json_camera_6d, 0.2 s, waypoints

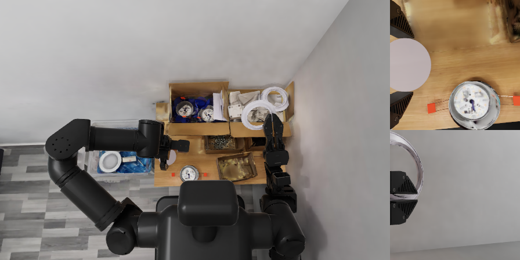R 274 -46 865, -14 -97 -18, 99 -13 -7, 9. L -130 126 1148, 1 31 95, -12 94 -31, 85. Camera 1176, -1 -31 -95
{"right": {"position": [0.274, -0.046, 0.865], "rotation": [-0.045, 0.183, -0.982, 0.989, -0.132, -0.070], "gripper": 0.009}, "left": {"position": [-0.130, 0.126, 1.148], "rotation": [0.993, 0.110, -0.049, -0.120, 0.944, -0.308], "gripper": 0.085}}

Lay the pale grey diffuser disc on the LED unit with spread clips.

{"right": {"position": [0.274, -0.045, 0.865], "rotation": [-0.045, 0.183, -0.982, 0.989, -0.132, -0.070], "gripper": 0.000}, "left": {"position": [-0.096, 0.151, 1.136], "rotation": [0.973, 0.214, -0.082, -0.229, 0.925, -0.302], "gripper": 0.078}}
